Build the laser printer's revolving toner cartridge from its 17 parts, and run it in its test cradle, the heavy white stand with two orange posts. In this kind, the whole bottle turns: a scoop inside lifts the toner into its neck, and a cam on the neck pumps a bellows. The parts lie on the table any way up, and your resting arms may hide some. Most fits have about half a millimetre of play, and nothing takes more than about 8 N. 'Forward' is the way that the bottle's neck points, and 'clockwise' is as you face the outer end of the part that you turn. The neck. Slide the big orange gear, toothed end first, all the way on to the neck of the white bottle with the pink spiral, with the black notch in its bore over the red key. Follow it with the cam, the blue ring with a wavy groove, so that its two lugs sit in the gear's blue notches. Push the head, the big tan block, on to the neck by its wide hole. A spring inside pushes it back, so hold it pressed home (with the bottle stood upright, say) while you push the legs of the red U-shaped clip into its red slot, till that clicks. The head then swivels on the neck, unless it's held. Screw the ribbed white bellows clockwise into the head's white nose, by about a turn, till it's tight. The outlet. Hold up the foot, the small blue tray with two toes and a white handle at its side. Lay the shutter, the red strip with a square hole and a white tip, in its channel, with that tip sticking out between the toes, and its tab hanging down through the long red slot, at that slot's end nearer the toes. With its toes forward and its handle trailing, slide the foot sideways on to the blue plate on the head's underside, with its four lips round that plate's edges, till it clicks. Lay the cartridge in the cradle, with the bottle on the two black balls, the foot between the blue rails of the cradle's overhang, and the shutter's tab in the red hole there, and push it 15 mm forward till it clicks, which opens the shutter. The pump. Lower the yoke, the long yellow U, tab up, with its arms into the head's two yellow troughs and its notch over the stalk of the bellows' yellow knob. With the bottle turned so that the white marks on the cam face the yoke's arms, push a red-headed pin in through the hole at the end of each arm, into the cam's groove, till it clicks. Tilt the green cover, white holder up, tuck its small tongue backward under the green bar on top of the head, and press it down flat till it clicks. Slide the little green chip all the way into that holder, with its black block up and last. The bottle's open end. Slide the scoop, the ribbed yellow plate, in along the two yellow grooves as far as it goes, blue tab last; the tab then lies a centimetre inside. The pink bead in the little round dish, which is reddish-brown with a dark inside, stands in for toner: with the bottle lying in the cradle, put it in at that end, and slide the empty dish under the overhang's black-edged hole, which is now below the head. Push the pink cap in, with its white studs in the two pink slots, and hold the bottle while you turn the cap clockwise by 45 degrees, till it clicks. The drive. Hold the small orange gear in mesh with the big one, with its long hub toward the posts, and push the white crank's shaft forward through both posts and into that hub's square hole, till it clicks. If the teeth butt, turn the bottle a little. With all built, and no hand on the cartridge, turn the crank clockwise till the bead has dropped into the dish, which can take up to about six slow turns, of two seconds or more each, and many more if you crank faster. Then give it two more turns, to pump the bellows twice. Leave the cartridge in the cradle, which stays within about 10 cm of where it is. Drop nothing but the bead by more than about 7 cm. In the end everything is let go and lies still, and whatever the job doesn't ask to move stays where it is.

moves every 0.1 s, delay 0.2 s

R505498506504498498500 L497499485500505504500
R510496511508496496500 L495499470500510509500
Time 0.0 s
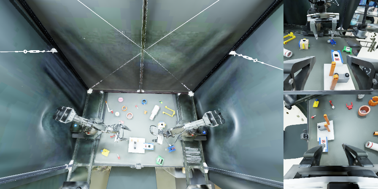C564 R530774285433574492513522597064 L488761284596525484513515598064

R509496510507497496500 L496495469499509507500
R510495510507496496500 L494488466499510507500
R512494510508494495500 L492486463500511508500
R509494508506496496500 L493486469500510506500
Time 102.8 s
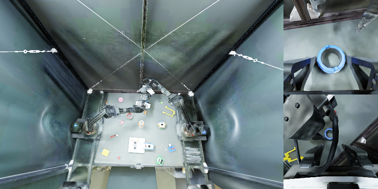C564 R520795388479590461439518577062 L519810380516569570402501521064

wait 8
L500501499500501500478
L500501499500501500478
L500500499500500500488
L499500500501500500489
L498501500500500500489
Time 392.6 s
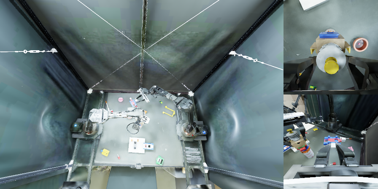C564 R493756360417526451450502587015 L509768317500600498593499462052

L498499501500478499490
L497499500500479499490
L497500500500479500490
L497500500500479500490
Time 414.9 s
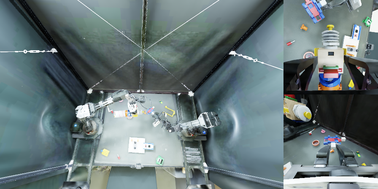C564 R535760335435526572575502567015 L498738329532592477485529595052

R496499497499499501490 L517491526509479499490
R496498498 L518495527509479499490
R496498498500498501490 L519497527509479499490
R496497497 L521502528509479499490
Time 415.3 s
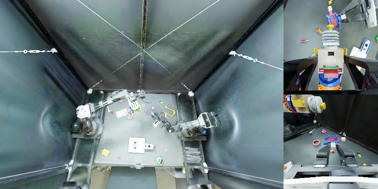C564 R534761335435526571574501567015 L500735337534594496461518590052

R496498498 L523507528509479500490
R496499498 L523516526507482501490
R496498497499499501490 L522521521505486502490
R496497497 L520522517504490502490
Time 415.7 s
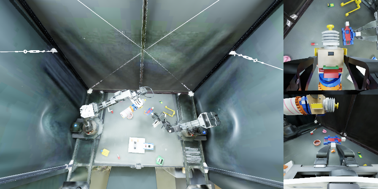C564 R534761334434525570573501568015 L505737346531594512439510579052

R497497498 L515513511504494501490
R497497498 L512511507503496500490
R497497498 L511510505502497500490
R497498498500499501490 L510512505501498501490
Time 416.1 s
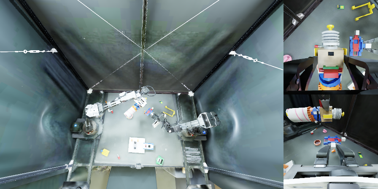C564 R533761334433526570573501569015 L508744351525595518431504572052

R497498498 L510512504
R498497498 L509508504501498500490
R498498499 L508507504
R498498499 L508506504501498500490
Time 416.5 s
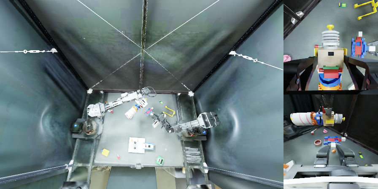C564 R533761333433525569572502569015 L510748351522596518430503571052

R498498499 L508507504
R498498499 L508507504502498501490
R499498499 L507504504
R499498499 L507500503
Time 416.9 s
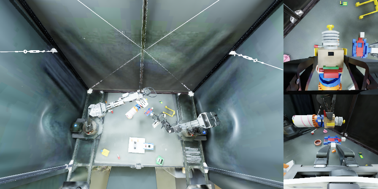C564 R533761333433525569572502569015 L510751352521596518429502571052

R499498499 L507497502
R499498499 L507497502
R499498499 L506498503
R499498499 L506498503
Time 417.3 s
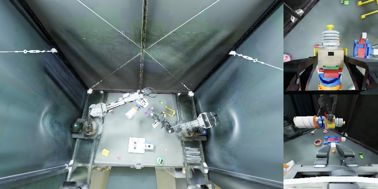C564 R533761333432525569572502569015 L510752352519596518429501570052

R499498500 L506498503
L506498503
L506498503
L506498502
L504499501
L502499500
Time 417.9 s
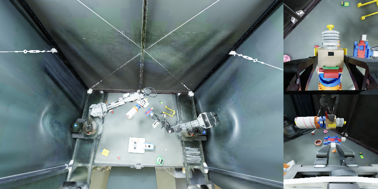C564 R532761333432525569572502570015 L511752352520596519428501570052

L502499499
L502499500
L502499500
hold
R497500504
R493501507501499500490
R491501510
R491501513
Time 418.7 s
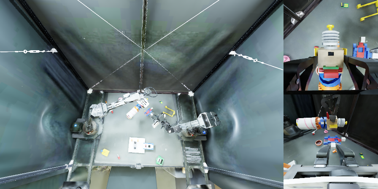C564 R531760333431525568571503570015 L512752352520596520428501570052

R491501512501501499490
R493502511502501499490
R494501510
R494501509
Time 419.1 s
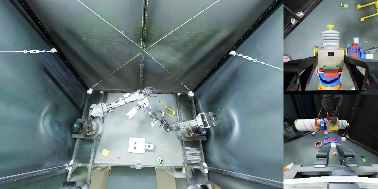C564 R528760336431524568571502571015 L512752352520596520428501570052

R494501509
R494502509501500500490
R496501508
R499501506
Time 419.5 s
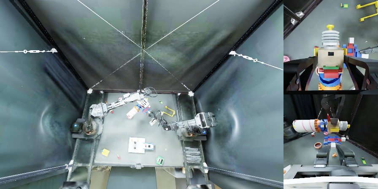C564 R526760338431523569571500571015 L512752352520596520428501570052

R500501504
R500501503
R501501504
R501501504
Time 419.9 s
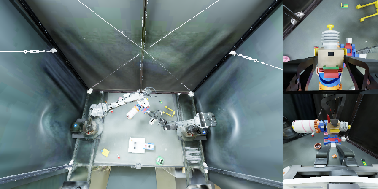C564 R525760339431523568570500571015 L512752352520596520428501570052

R501501504
R501501503
R501501503
R500501503
R500501503
R501501503
R501501502
R501501502
R501501502
R501501502
R501501502
R501501502
R500501501
R500501501
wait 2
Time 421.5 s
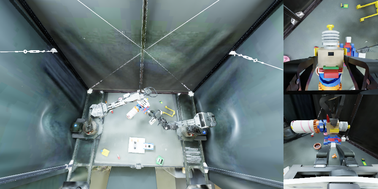C564 R525760340431523569571500571015 L512752352520596520428501570052

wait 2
R501499502
R501498504
R500497505
R497497505
R497497503
R498497501
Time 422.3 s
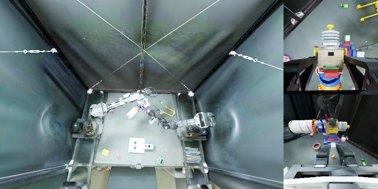C564 R525760341431523569571500571015 L512752352520596520428501570052

R499499500
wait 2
R499498500
R498497499
R498495499
R497495500
R498496501
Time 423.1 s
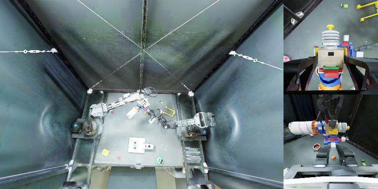C564 R525760342431523569571500571015 L512752352520596520428501570052

R499497500
R499497500
R499497500
R499497500
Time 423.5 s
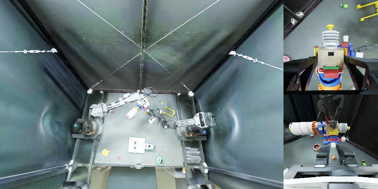C564 R524759342431523569571500571015 L512752352520596520428501570052

R500497500
R500497500
R500497500
R499497500
R499497500
R500498500
R500497500
R500498500
R500498500
R500498500
R500498500
R500498500
R500498500
R500498500
R500498500
R500498500
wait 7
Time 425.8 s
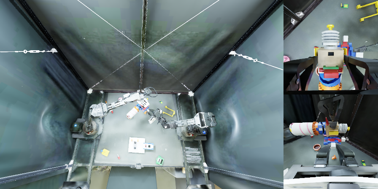C564 R524759342431523569571500571015 L512752352520596520428501570052

R500500501
hold
R499500502
R497500503
R497500504
R496501504
R497501502
R498501502
R498502501
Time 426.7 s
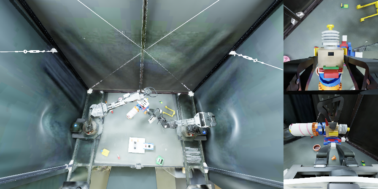C564 R524758342431523569571500571015 L512752353520596520428501570052

R498502501
R498501501
R498502500
R498502500
R498502500
R498502500
R498502500
R499502500
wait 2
R500502499
